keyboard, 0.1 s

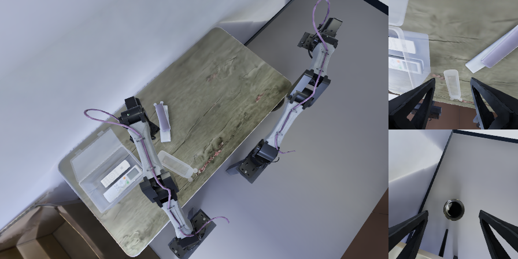R 613 867 695, 31 76 57, 88 0 -47, 88. L -207 858 194, -7 99 -10, 59 12 80, 63. Camera 990, 0 96 27, 100 0 0

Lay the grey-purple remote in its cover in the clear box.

R> x1 L> d14 w11 i1 e6 x1
